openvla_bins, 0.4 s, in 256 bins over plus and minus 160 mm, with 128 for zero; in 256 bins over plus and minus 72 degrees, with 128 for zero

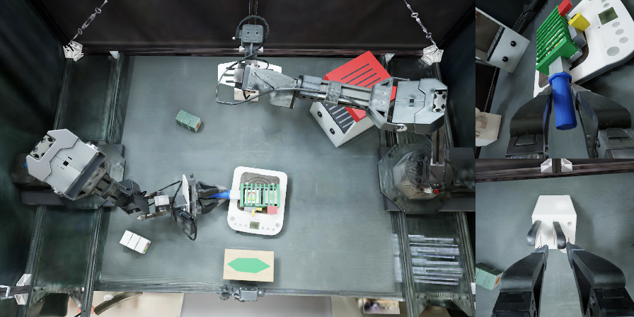R 28 -220 917, 1 -28 96, 100 5 0, 19. L -41 98 953, 94 -11 32, -6 88 47, 20. Camera 990, 0 -30 -95

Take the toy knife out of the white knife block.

127 125 135 129 127 128 75 128 128 127 128 128 128 0
